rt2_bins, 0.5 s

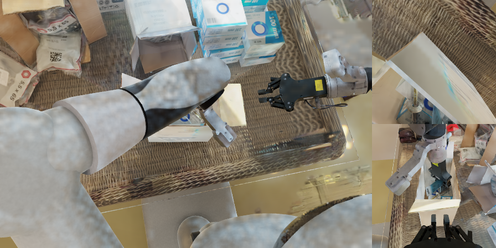R 367 -120 282, 11 88 -46, 99 -12 1, 13. L 411 94 141, 15 13 -98, -64 77 0, 31. Camera 187 171 855, 23 -15 -96, -15 -98 12

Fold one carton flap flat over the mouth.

0 128 128 128 128 128 128 208 128 128 148 128 128 128 143
